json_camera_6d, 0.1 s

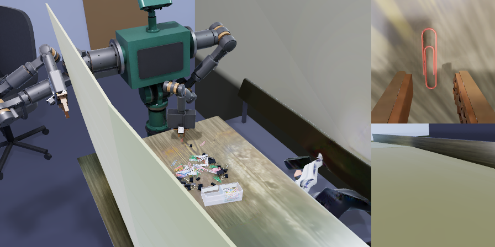R -468 -46 1357, 38 91 -19, -28 31 91, 72. L -22 59 1806, -1 79 61, -100 -4 3, 20. Camera 1108, 0 -83 -56
{"right": {"position": [-0.468, -0.046, 1.357], "rotation": [-0.883, 0.289, -0.370, -0.281, 0.306, 0.910], "gripper": 0.072}, "left": {"position": [-0.022, 0.059, 1.806], "rotation": [-0.048, 0.611, -0.790, -0.999, -0.036, 0.032], "gripper": 0.020}}

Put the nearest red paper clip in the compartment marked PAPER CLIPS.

{"right": {"position": [-0.468, -0.046, 1.357], "rotation": [-0.883, 0.289, -0.369, -0.279, 0.306, 0.910], "gripper": 0.071}, "left": {"position": [-0.020, 0.074, 1.822], "rotation": [-0.046, 0.621, -0.782, -0.999, -0.030, 0.035], "gripper": 0.019}}
